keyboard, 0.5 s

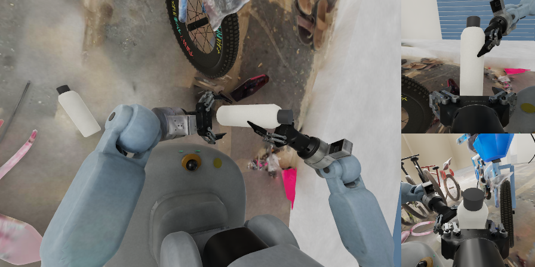R 335 425 -4, -78 34 52, 61 26 74, 64. L 281 494 -11, 92 39 7, 7 2 -100, 103. Camera 836, 37 92 -11, 93 -37 0

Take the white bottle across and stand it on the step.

R> d67 f17 s22 k4 e8 j3 x40 L> a43 f1 s3 i3 e1 j4 x1
